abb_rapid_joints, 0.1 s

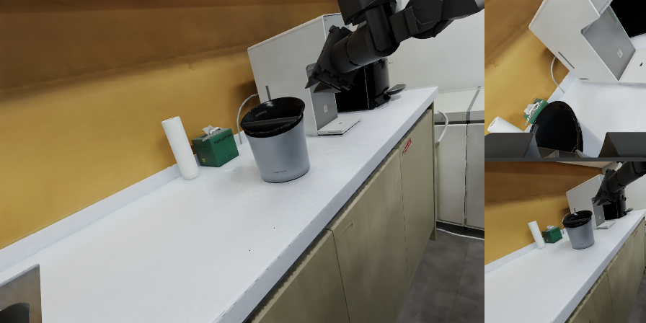R joints 4 94 74 9 36 48, 514 -32 217, 84 -52 -15, -48 -58 -66, 20. Camera 204 451 279, 76 -57 -32, -65 -71 -28
MoveAbsJ [4.4,93.5,74.3,8.7,35.7,48.4], vmax, fine, tool0;
g_MoveTo 19.5;

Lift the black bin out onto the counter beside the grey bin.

MoveAbsJ [4.8,96.4,73.6,11.7,38.8,51.8], vmax, fine, tool0;
g_MoveTo 19.8;
